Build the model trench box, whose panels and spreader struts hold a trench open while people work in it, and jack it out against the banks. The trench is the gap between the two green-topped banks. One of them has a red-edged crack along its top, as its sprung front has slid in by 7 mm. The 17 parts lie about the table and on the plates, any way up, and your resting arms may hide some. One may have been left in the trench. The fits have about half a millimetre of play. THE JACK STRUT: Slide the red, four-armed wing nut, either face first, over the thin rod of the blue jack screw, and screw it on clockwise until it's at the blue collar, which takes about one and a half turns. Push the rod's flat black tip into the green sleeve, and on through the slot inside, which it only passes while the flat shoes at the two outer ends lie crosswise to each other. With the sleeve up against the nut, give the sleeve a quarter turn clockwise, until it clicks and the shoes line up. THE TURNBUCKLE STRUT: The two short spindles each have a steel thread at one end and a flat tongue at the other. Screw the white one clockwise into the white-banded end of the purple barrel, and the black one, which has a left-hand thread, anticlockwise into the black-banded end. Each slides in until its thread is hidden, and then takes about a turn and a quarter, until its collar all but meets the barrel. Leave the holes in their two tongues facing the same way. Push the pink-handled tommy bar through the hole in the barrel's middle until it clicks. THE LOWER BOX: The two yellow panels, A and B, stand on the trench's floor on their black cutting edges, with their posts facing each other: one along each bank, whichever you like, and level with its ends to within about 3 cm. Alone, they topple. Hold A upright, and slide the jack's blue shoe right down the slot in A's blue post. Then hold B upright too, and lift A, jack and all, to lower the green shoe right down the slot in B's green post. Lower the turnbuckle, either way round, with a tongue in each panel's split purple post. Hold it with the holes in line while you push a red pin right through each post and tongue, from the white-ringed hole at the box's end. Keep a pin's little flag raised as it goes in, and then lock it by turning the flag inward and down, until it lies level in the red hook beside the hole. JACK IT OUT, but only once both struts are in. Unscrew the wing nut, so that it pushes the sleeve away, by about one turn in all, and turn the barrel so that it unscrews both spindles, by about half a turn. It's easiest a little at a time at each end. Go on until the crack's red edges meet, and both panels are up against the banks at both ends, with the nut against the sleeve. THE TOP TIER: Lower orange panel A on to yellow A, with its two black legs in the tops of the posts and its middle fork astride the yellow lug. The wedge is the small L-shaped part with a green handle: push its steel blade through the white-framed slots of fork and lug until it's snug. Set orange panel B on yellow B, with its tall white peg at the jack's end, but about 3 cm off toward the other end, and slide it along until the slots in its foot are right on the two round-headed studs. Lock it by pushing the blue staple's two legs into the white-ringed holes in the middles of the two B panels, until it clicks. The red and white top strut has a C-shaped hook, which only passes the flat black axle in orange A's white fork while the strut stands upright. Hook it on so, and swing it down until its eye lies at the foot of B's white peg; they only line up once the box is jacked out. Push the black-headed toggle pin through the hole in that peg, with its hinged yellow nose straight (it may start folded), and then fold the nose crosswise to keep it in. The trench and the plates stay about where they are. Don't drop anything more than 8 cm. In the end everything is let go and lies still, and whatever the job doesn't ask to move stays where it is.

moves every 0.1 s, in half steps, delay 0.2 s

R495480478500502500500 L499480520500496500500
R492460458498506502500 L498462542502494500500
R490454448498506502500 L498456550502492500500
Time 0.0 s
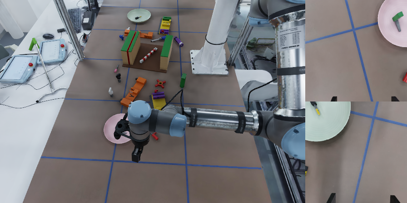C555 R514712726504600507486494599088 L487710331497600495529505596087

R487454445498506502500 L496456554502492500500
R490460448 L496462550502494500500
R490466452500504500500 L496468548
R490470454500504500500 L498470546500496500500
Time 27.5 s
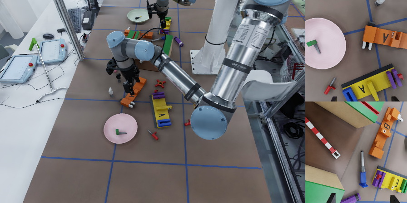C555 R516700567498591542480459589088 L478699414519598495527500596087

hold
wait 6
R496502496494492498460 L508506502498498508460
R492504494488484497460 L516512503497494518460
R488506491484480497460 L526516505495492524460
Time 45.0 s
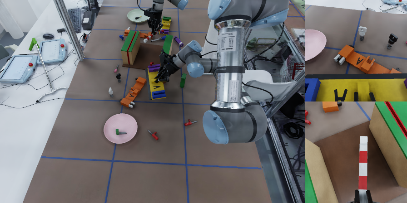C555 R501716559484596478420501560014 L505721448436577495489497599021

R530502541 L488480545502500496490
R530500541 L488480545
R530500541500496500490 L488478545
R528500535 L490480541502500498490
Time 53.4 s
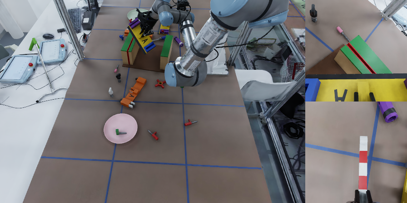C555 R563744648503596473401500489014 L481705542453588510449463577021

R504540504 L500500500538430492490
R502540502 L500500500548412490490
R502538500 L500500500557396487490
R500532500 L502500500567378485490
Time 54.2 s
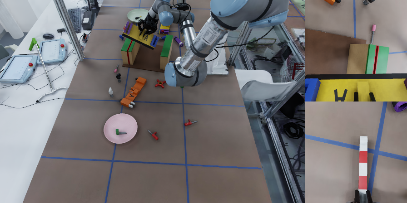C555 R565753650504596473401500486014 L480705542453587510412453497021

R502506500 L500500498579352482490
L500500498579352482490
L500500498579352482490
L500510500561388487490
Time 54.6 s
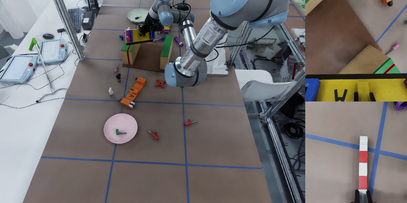C555 R565754650504596473401500486014 L481705542453588510431471433021

L498522500542422490490
L496534500524456495490
L496544500512478497490
L498550500506490498490
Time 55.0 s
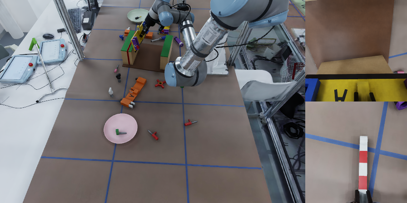C555 R565755650504596473401500486014 L480706542453587510470495405021

L498552500
L498552500
L500542498
L500542498
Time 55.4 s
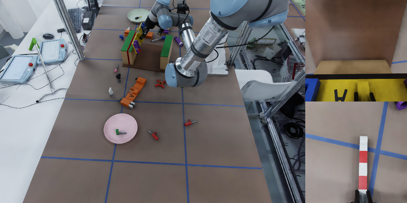C555 R565755650504596473401500486014 L480711542453588511479500402021

L498544498
L498546500
L498550500
L498552500
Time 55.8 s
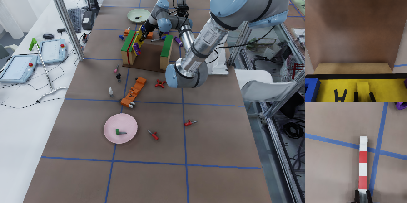C555 R565755650504596473401500486014 L479716542453588511479501402021

L498552500
L498550498
L498542498
L500540498
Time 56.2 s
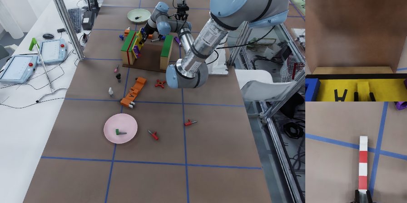C555 R565755650504596473401500486014 L479722543453588511479501402021

L500536498
L500534498
L500532500
L500530500
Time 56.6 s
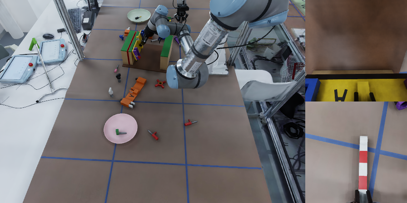C555 R565755650504596473401500486014 L478726543453588511479501402021

L500528500
L500526498
L502524498
L502522498
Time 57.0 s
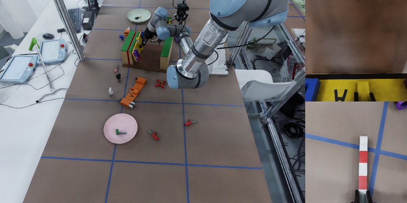C555 R565755650504596473401500486014 L478730543453588511479501402021

L502522498
L502520498
L502518498
L502516498
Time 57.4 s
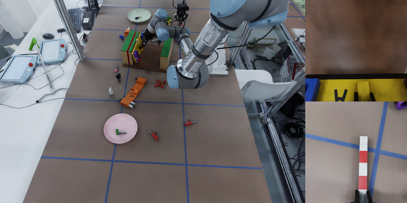C555 R565755650504596473401500486014 L478732543453588511479501402021

L502514500
L502514500
L502512500
L502512500
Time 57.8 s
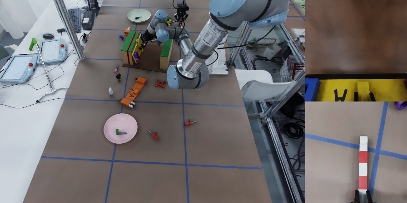C555 R565755650504596473401500486014 L477734543453588511479501402021

L502510500
L502510500
L502510500
L502510500
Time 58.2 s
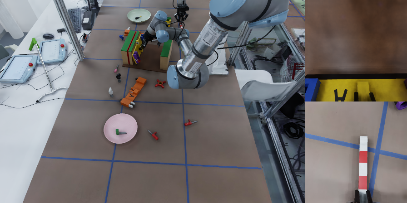C555 R565755650504596473401500486014 L477735543453588511479501402021

L502510500
L502510500
L502510500
L502508500
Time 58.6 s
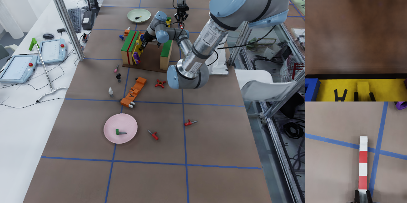C555 R565755650504596473401500486014 L477736543453588511479501402021

L502506500
L502504500
L504504500
L504502500
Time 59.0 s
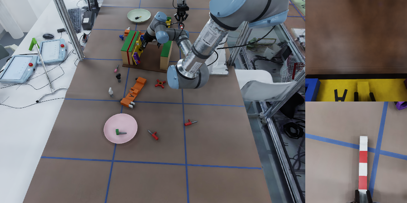C555 R565755650504596473401500486014 L477737543453588511479501402021

hold
hold
hold
hold
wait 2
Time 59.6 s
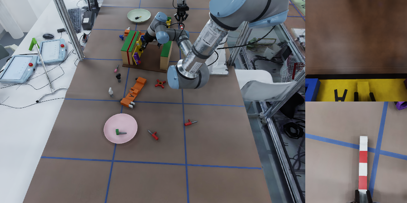C555 R565755650504596473401500486014 L478737543453588511479501402021

L498500500
L496502500
L494504500
L492506502
L492506502
L490506502
L490504504
L490502504
L490502504
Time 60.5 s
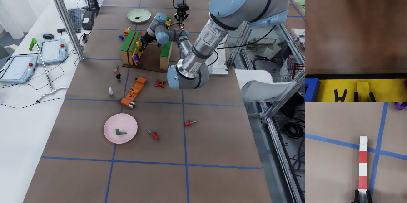C555 R565755650504596473401500486014 L477738542453588510479500402021

L490502504
L490502502
L490504502
L490504502
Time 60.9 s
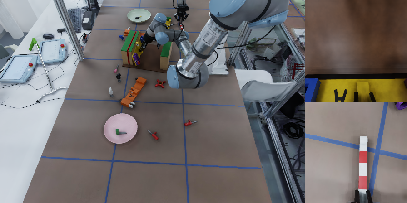C555 R565755650504596473401500486014 L477739543453588510479500402021

L490504502
L490504504
L490502504
L492502504
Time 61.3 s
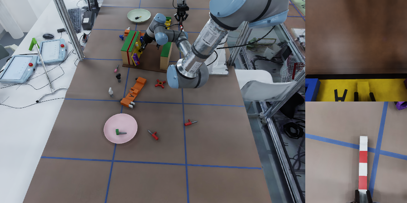C555 R565755650504596473401500486014 L476739543453588510479500402021

L492502502
L494502502
L494502502
L496502502
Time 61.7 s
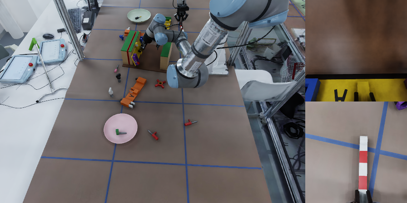C555 R565755650504596473401500486014 L475740543453588510479500402021

L496502502
L496502502
L496502502
L496504502
L496504502
L496504502
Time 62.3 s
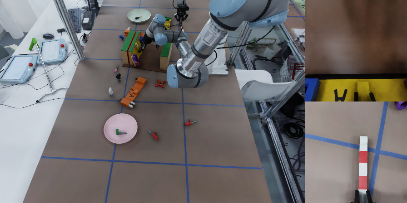C555 R565755650504596473401500486014 L475741543453588510479500402021

L496504502
L498502502
L500500500
hold
